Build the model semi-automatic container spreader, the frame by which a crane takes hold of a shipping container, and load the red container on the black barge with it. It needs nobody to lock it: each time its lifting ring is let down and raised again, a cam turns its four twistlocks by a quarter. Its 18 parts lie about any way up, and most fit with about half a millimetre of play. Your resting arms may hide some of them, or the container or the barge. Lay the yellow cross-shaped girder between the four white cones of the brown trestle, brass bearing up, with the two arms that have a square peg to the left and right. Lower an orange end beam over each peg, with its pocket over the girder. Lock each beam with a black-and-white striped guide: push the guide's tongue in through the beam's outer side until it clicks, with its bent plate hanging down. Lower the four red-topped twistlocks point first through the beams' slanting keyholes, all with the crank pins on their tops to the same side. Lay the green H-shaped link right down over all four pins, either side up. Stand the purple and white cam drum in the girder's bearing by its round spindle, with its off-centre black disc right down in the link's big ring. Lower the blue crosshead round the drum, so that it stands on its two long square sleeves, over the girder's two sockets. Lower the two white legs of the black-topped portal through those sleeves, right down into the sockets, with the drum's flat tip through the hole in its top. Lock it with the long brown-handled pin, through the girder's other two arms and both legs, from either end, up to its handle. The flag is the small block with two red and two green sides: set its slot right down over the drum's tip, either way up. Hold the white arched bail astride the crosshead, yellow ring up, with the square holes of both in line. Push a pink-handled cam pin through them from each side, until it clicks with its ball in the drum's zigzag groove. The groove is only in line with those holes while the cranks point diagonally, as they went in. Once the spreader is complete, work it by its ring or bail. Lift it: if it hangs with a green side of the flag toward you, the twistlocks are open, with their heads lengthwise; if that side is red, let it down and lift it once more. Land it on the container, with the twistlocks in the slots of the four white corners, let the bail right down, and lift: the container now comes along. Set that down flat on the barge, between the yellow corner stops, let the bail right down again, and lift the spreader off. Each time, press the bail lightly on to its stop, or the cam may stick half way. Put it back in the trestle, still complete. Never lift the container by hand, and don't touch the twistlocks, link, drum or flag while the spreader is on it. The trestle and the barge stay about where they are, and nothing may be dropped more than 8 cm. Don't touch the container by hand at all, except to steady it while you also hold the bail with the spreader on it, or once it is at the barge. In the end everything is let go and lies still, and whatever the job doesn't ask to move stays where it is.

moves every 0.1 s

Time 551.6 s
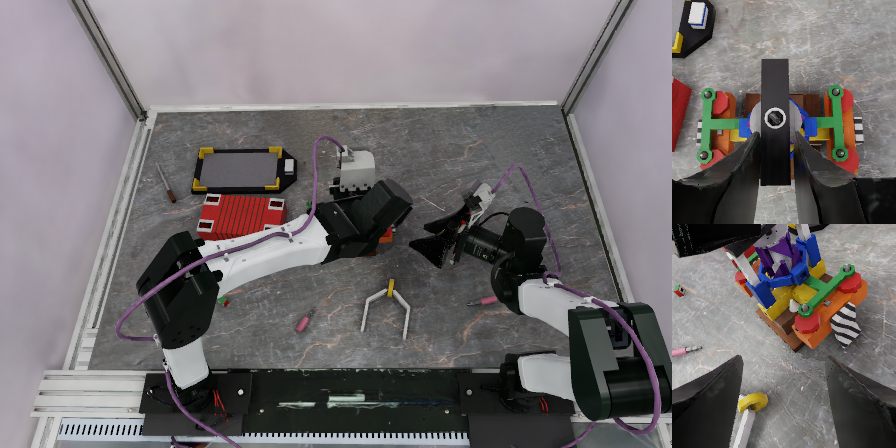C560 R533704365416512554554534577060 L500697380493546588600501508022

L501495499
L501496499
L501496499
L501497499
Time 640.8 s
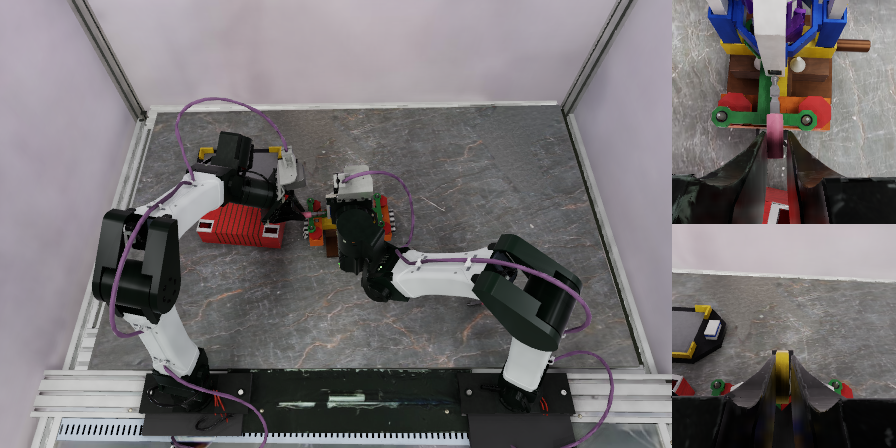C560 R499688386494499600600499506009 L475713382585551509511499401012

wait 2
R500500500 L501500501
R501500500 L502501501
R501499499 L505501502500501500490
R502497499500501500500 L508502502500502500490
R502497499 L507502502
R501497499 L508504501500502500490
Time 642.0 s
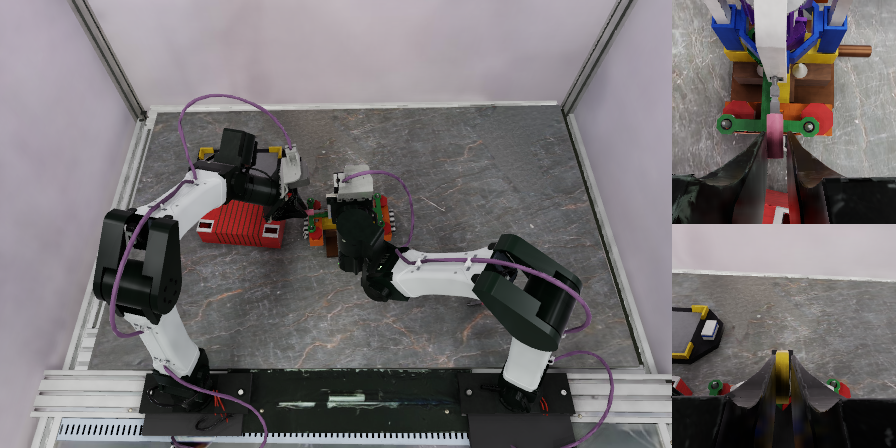C560 R500688387496499600600498504009 L477712383585552509510500401012

R500497499 L512506501499504498490
R499498499 L511506501500503498490
R499498499 L511506501500503498490
R499497499 L511506501500503498490
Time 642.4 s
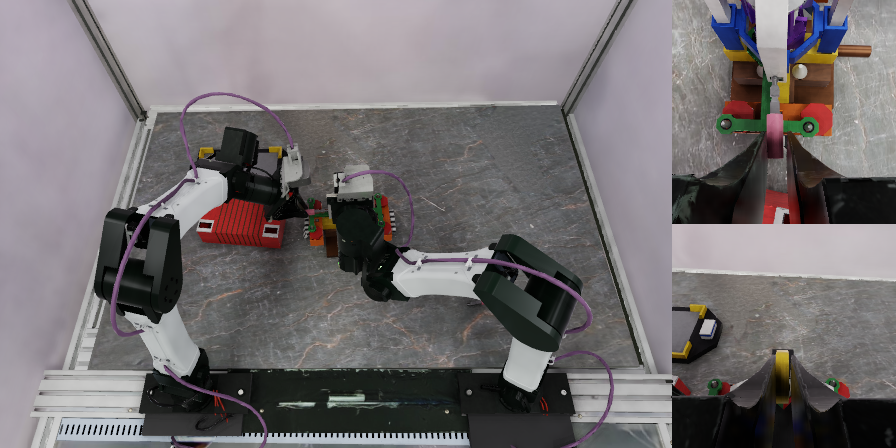C560 R500688386496500600600498504009 L477711383584553509510500401012

R499497500 L511506501500503498490
R498497500 L510506501500503498490
R498498500 L509505500500503497490
R498498500 L509503500500503497490
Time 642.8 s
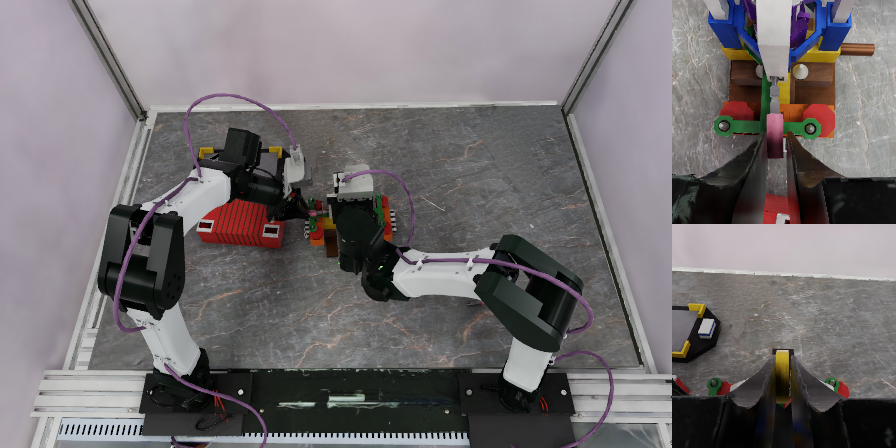C560 R500688386496500600600497504009 L478713383584553508509499400012

R498498500 L507499499501503497490
R498498500 L502498501
R498498500 L502498501
R498498500 L502498500
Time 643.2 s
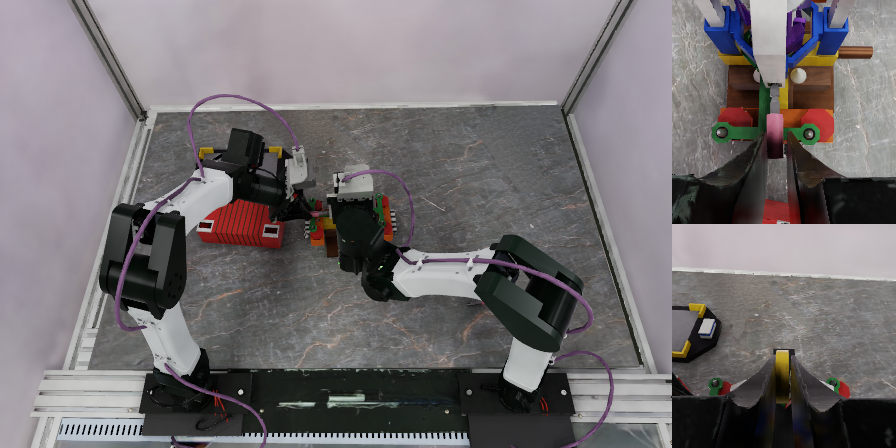C560 R500688386496500600600497504009 L479714383585553507508500400012

R498498500 L502498500
R498498500 L502498500
R498498500 L502498500
R499498500 L502498500
L502498500
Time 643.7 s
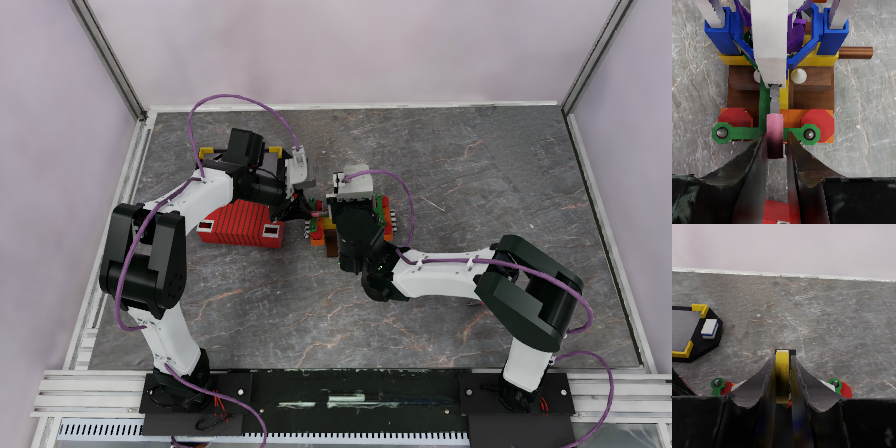C560 R499688386495500600600498505009 L479714383585553507508500400012

L502498500
L502498500
L495499500500499499490
L490500499
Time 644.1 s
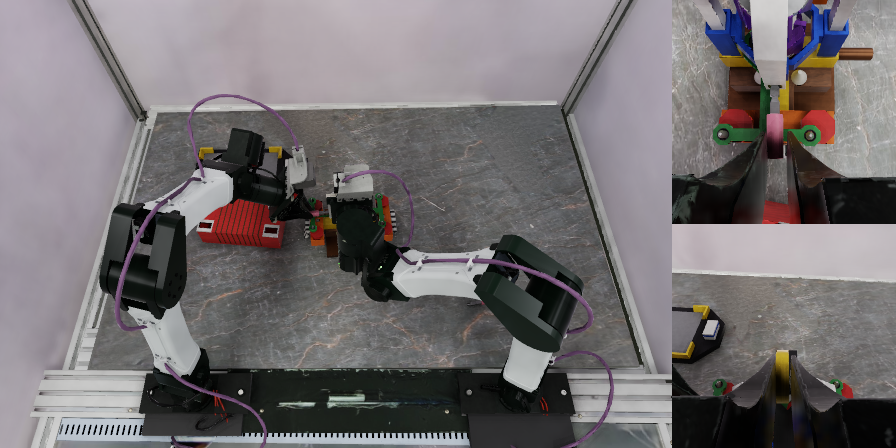C560 R499688386495499600600498505009 L480713383585552507508500400012

L487500499499497500490
L487500499
L486500497499497499490
L483500496498497499490
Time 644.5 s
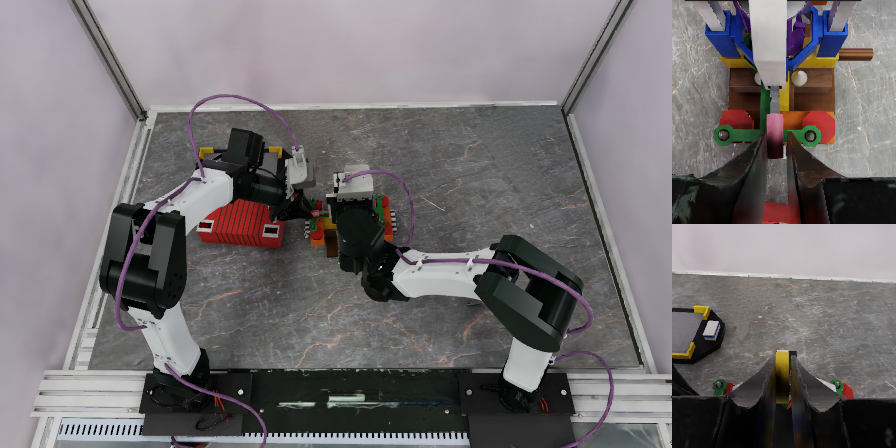C560 R499687386495499600600499505009 L480713383585552507507501400012

L481500496498496499490
L478499495498496500490
L478500495498495501490
L477499495498495501490
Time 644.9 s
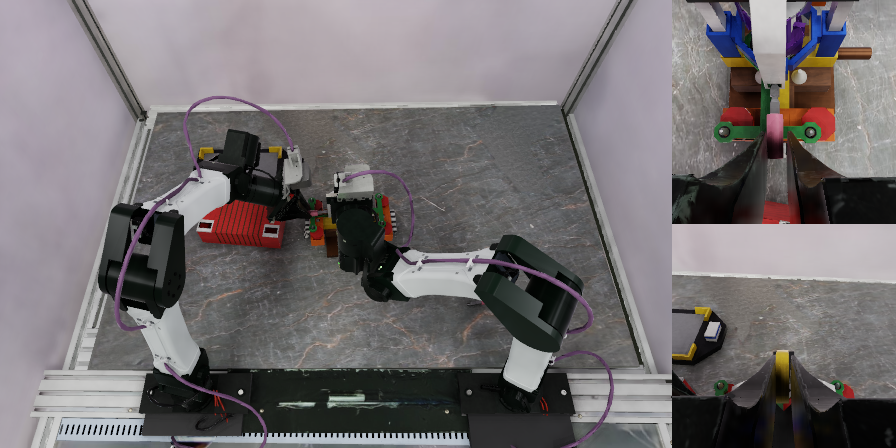C560 R499687386495499600600499505009 L479713383587549506507500400012

R501502500 L478499495498495502490
L480499496498495503490
L482499495498495503490
L482499495498495503490
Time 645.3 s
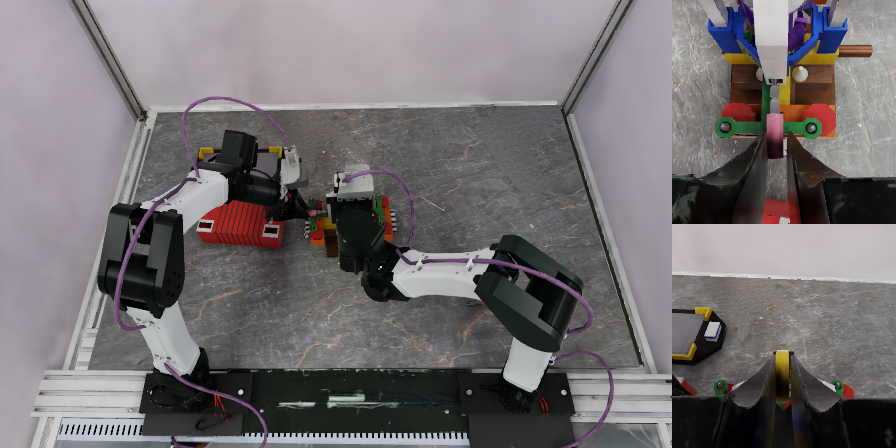C560 R499687386495499600600499505009 L478713383587549507507500400012

L482499495498495503490
L482499495498495503490
L484499495498496503490
L489501495498497503490
